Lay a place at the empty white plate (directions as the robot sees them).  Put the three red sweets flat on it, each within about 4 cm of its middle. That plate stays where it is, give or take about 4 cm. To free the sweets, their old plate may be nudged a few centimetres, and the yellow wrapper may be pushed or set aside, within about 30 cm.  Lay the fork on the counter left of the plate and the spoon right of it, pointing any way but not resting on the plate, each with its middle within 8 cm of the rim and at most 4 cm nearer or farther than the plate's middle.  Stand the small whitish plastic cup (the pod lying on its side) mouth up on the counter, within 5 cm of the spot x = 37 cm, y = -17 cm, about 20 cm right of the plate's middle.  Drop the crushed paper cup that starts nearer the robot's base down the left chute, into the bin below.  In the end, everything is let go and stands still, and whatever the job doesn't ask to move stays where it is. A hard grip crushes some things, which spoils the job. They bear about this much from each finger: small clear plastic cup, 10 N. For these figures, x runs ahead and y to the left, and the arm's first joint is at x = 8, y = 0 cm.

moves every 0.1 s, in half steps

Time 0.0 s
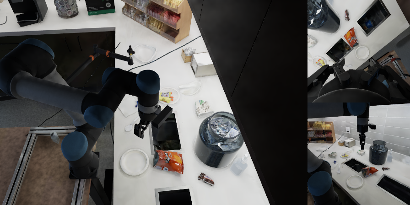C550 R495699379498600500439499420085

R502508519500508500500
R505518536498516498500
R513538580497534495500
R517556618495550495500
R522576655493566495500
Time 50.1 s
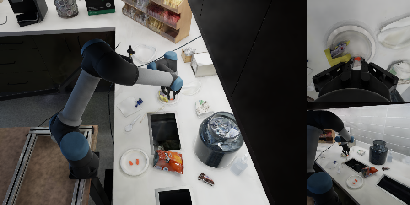C550 R531775488507596473600494503021

R500388500
R495372497
R489368494502502498490
R461392482506510499490
R434418471512518500490
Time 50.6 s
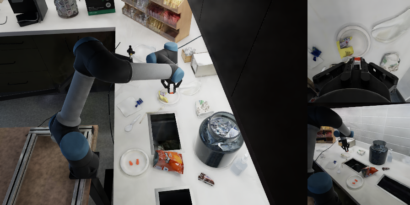C550 R529758487507596474600494502021

R390448450520532502490
R350472432526542503490
R324488412532550504490
R306498398536554503490
R309506374535556501490
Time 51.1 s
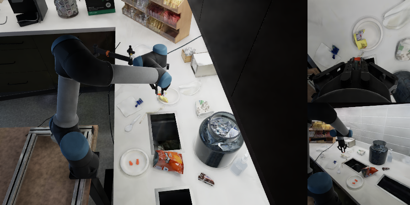C550 R507753477501599486598496480021

R317512356533556498490
R346518329525554497490
R371522307519550498490
R403526289513546498490
R426530277506542499490
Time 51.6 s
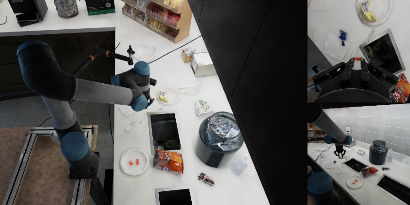C550 R486755451500600499589500455021

R444532271504538499490
R453534266502536498490
R457534265500534500490
R459534264500534500490
R460534268500534500490
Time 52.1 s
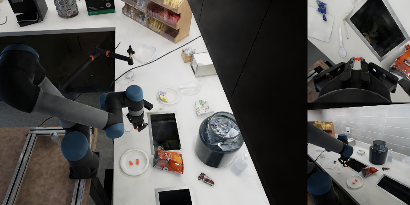C550 R479759416500600500579500439021

R460534270500534500490
R463540297500530500490
R467546326500526500490
R474562376500518500490
R481574421500512500490
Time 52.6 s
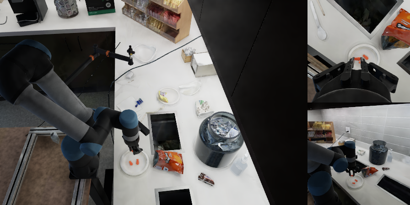C550 R475765387500600500569500428021

R487574455500508500490
R492572478
R494552489
R495536495
R496520499
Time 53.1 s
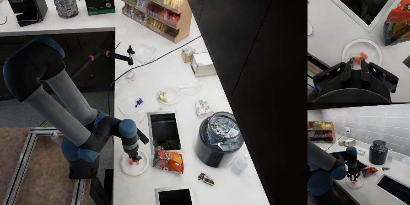C550 R474774383501600500567499426021

R496512499
R496506499
R496504499
R496504499
hold
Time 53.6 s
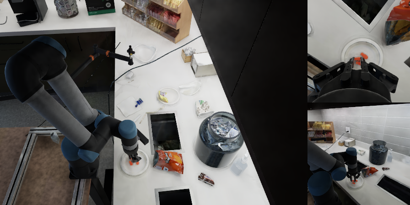C550 R474775383500600500567500426021

hold
hold
hold
hold
R502498500500500500540
R502498500500500500540
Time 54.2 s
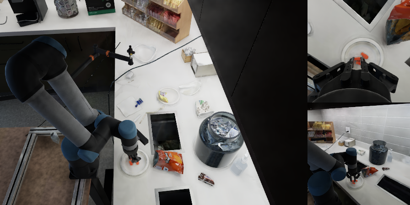C550 R473776383500600500567500426021

R502478500500500500540
R502458502500498500540
R503438515502494498540
R504424529505490495540
R510434571513478486527
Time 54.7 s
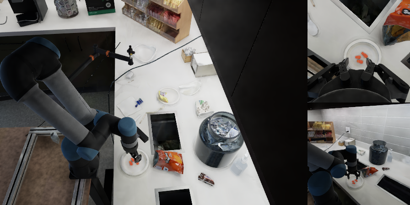C550 R474770384501600501569500427065

R515446609520466480524
R520464655532452474516
R523476690541442469500
R525484715549434467500
R523490731553430468500
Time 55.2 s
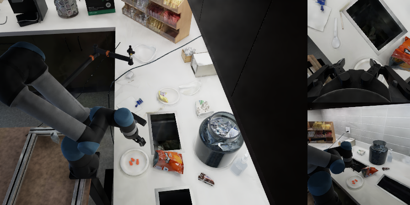C550 R477764404511598516582500443085

R520492738556428472500
R519494742560426475500
R517494744561426481500
R517494744562426484500
R515496742563428490500
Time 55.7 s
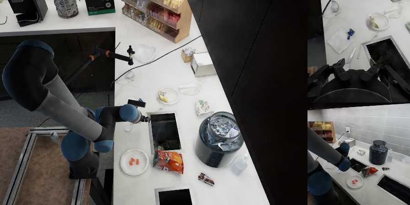C550 R481763443509585552598501481085

R512498739560430494500
R503502731555436499500
R494506725549440502500
R482512715540450502500
R471516706534456505500
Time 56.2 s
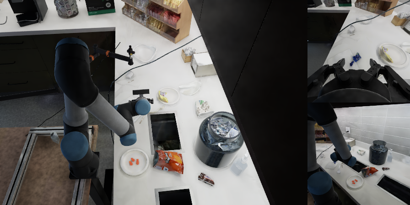C550 R481763477489567573599500514085

R459522696526466503500
R451524686520472504500
R445528677514478503500
R441530672510480502500
R440530668508482502500
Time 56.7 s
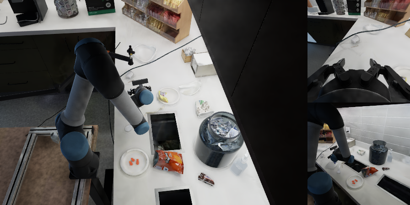C550 R475767504477559577596500528085

R439530665506484501500
R437530663506484501500
R437530663505486503500
R445528642505488503500
R453524623504490503500
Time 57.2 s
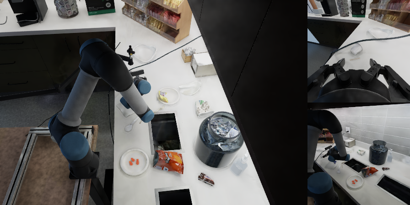C550 R466771528471557577594500535085

R467516585504492501500
R477510555
R486506530
R493504515
R496502507
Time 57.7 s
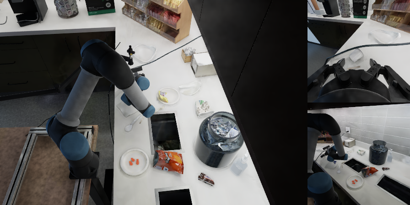C550 R463773536468556577593500538085

R497502504
hold
hold
hold
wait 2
R500500502500500500485
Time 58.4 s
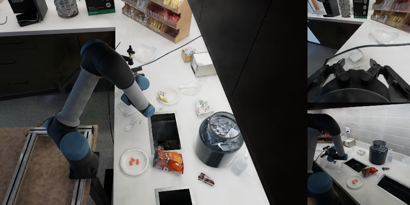C550 R463773537468556577592500538085

R499500504500500500485
R497502505500500500485
R497502505
R497504505
R497504505
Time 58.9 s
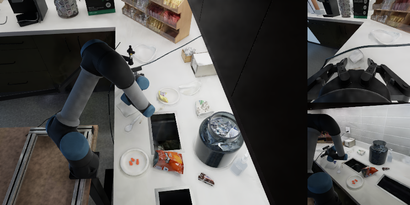C550 R462773537468556577592500538070

R496504507
R496504507
R496502507
R496502507
R496502507
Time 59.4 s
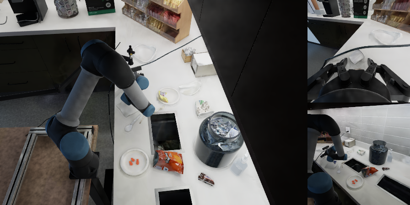C550 R462774538468556577592500538070

R499504506
R499504506
R499504506
R496504507
R496504507
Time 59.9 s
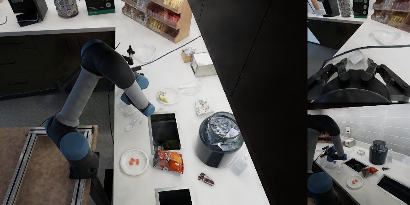C550 R462774539468556577592500538070

R496504507
R496504507
R496502507
R496502507
R497502505
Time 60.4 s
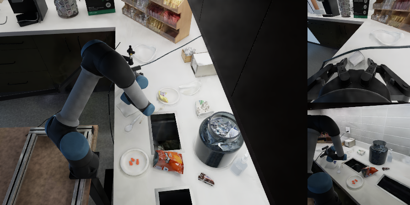C550 R461775540468556577592500538070

R499502506
R499504506
R499504506
R497504505
R497504505
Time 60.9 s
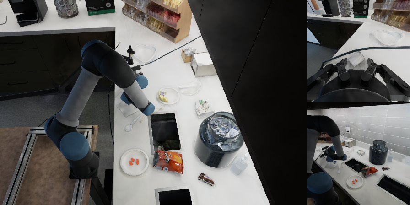C550 R461775541468556577592500538070

R496504507
R496502507
R496502507
R496502507
R496504507
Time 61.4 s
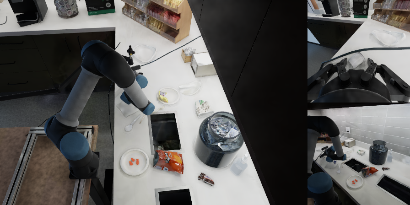C550 R460776542468556577592500538070

R497504505
R501502504
R504502503
R505502503
R507502504
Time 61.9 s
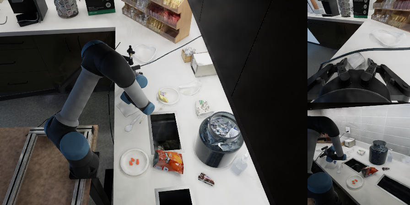C550 R460776543468556577592500538070

R507502504
R510502502
R508502502
R508502500
R510502500
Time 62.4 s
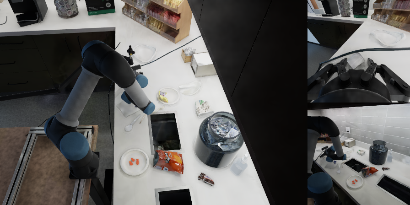C550 R461776543468556577592500538070

R510502500
R513502498
R513500498
R513500498
R513500498
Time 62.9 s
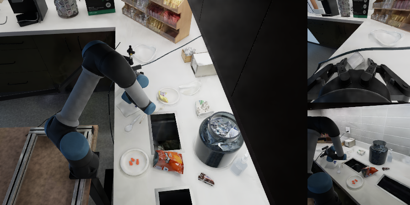C550 R462776544468556577592500538070

R513500498
R511500498
R511500498
R511500498
R511500498
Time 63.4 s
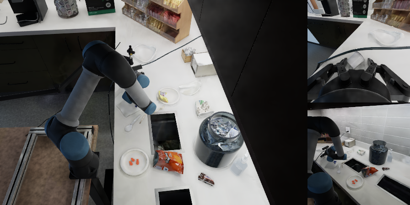C550 R463776543468556577592500538070

R513500498
R513500498
R513500498
R513500498
R513502498
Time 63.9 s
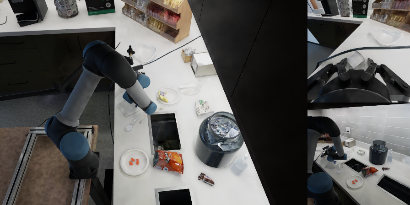C550 R464776543468556577592500538070

R510502500
R510502500
R510500500
R513500498
R513500498
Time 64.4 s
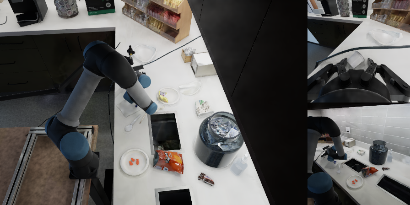C550 R465776544468556577592500538070

R513500498
R513500498
R513500498
R513500498
R511502498
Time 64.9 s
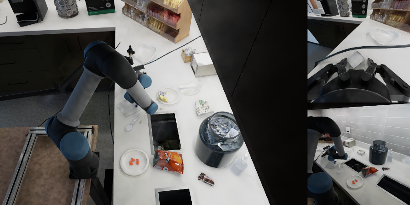C550 R466776544468556577592500538070

R509502498
R507502497
R506500499
R504500499
R504500499
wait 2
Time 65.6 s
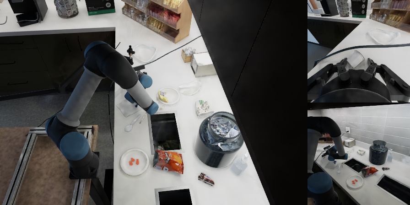C550 R467776543468556577592500538070

hold
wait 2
R498500508498516500500
R497500516496532499500
R501500515496546499500
R506502513494556499500
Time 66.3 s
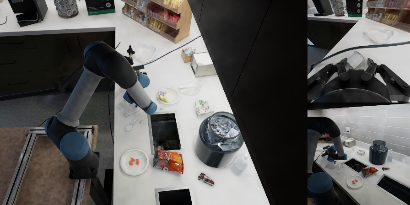C550 R468776545477557579596500528070

R513500505496562499500
R521500498496566499500
R525500489496568501500
R528500483496572501500
R531500478496574501500
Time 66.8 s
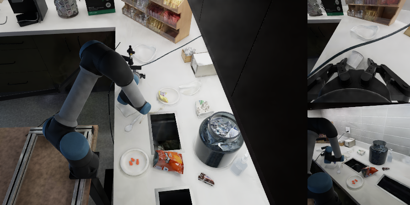C550 R472777544505559580600500494070

R532498474496576501500
R531498467496578501500
R530496463498578502500
R528494461498576500500
R529492459500574500500
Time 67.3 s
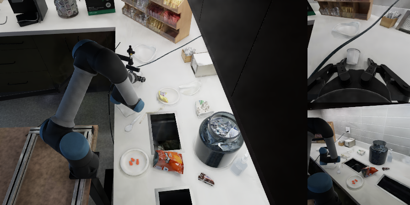C550 R477778540535562570590500455070

R527492456500570500500
R525490456500566500500
R523490456500562498500
R523490456500558498500
R521490455502556498500
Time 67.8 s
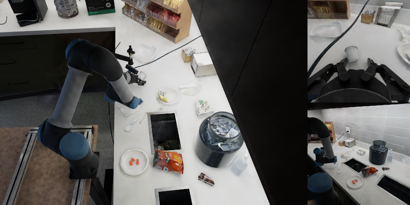C550 R481778533557562554569500428070

R519490455502554498500
R515490456502552498500
R512490458502550498500
R510490461502546498500
R507490463500544498500
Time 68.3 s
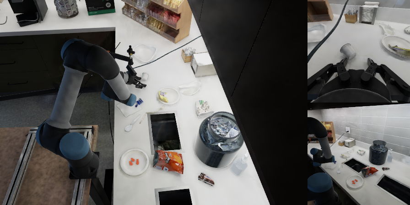C550 R484778526569562537547500412070

R503490474500532498500
R501490484500522498500
R500490492502512498500
R498490498
R498492500
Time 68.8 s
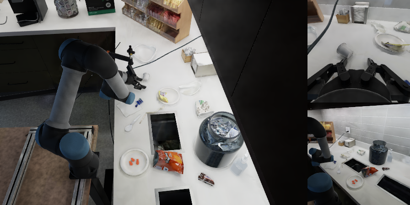C550 R485777523573562529537500407070

R498492502
R498492502
R498494502
R498496502
hold
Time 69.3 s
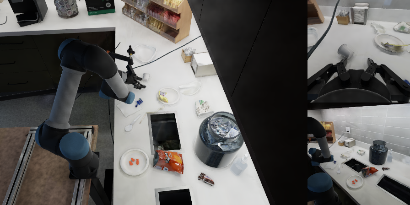C550 R485776523574561529537500407070

hold
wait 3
R502500502498482500500
R503500507498464500500
R505498515500440500500
R508494522500422498500
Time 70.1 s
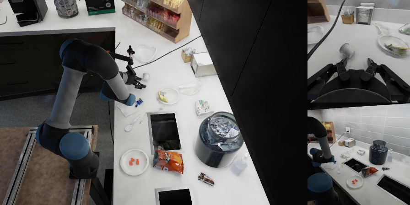C550 R484776524569562538548500412070

R512492533502406498500
R514490542503394496500
R517490548503390496500
R516490552503388496500
R518490553503406496500
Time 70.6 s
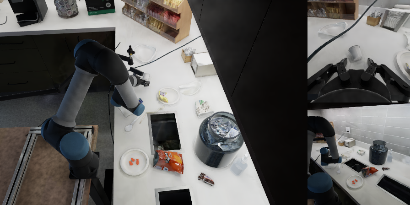C550 R486776531540561568586500450070

R518490554504424499500
R518490553504450499500
R519494551502468500500
R517498548500480500500
R517500546500488500500
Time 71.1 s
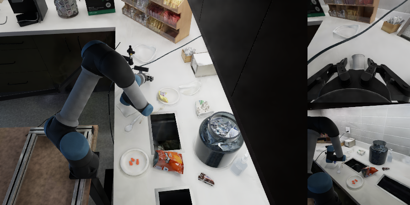C550 R488774539520560577597500475070

R514502533500492500500
R510504522
R506506513
R503506507
R501508504
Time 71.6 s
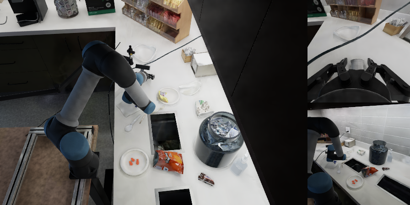C550 R489774542518560578597500477070

R502506502
R500506500
hold
hold
hold
